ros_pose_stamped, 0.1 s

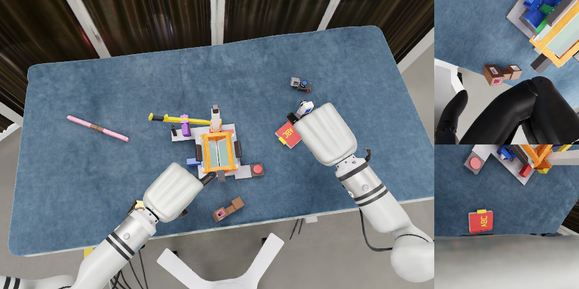R 374 -208 198, 42 24 -88, 69 54 48, 25, tips -17 97 108, -35 119 134, -30 86 77, -42 86 60, -61 81 54. L 270 36 133, -8 -49 -87, 61 -72 35, 94, tips 17 73 133, 32 154 142, 31 83 84, 45 84 67, 61 81 58. Camera 147 10 760, 35 -5 -93, -14 -99 0
right_pose: {position: {x: 0.3740, y: -0.2080, z: 0.1980}, orientation: {x: 0.433, y: 0.866, z: 0.206, w: 0.140}}
right_gripper: {position: 0.0248}
right_thumb: {thumb_x: -0.0174, thumb_y: 0.0969, thumb_z: 0.1081}
right_index: {index_x: -0.0350, index_y: 0.1187, index_z: 0.1340}
right_middle: {middle_x: -0.0301, middle_y: 0.0863, middle_z: 0.0774}
right_ring: {ring_x: -0.0421, ring_y: 0.0856, ring_z: 0.0600}
right_little: {little_x: -0.0610, little_y: 0.0806, little_z: 0.0539}
left_pose: {position: {x: 0.2703, y: 0.0359, z: 0.1325}, orientation: {x: 0.919, y: 0.302, z: -0.116, w: 0.226}}
left_gripper: {position: 0.0942}
left_thumb: {thumb_x: 0.0165, thumb_y: 0.0732, thumb_z: 0.1330}
left_index: {index_x: 0.0320, index_y: 0.1539, index_z: 0.1422}
left_middle: {middle_x: 0.0308, middle_y: 0.0832, middle_z: 0.0837}
left_ring: {ring_x: 0.0445, ring_y: 0.0839, ring_z: 0.0675}
left_little: {little_x: 0.0609, little_y: 0.0808, little_z: 0.0577}

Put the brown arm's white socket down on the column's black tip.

right_pose: {position: {x: 0.3723, y: -0.2314, z: 0.1964}, orientation: {x: 0.454, y: 0.855, z: 0.216, w: 0.128}}
right_gripper: {position: 0.0321}
right_thumb: {thumb_x: -0.0172, thumb_y: 0.0972, thumb_z: 0.1075}
right_index: {index_x: -0.0350, index_y: 0.1186, index_z: 0.1339}
right_ring: {ring_x: -0.0421, ring_y: 0.0856, ring_z: 0.0599}
left_pose: {position: {x: 0.2638, y: 0.0238, z: 0.1257}, orientation: {x: 0.927, y: 0.293, z: -0.108, w: 0.206}}
left_gripper: {position: 0.1013}
left_thumb: {thumb_x: 0.0164, thumb_y: 0.0736, thumb_z: 0.1328}
left_index: {index_x: 0.0321, index_y: 0.1533, index_z: 0.1423}
